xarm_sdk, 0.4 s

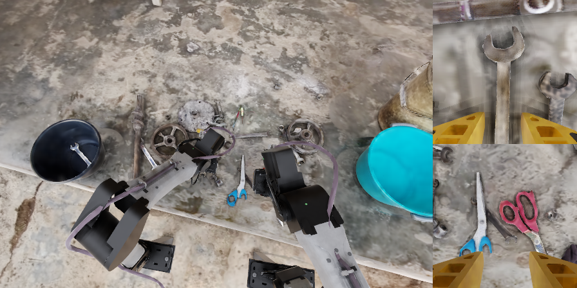R 279 -128 167, 38 4 -92, 4 -100 -2, 35. L 341 74 13, 25 -3 -97, -7 -100 1, 27. Camera 147 1 753, 34 6 -94, 16 -99 0
right.set_servo_cartesian([279.1, -127.7, 166.8, -178.5, -22.4, 2.0])
right.set_gripper_position(315)
left.set_servo_cartesian([341.0, 74.5, 13.0, 179.4, -14.8, -3.8])
left.set_gripper_position(247)

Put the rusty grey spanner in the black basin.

right.set_servo_cartesian([279.2, -127.7, 166.7, -178.5, -22.4, 2.0])
right.set_gripper_position(312)
left.set_servo_cartesian([340.6, 74.5, 14.9, 179.4, -14.8, -3.8])
left.set_gripper_position(0)
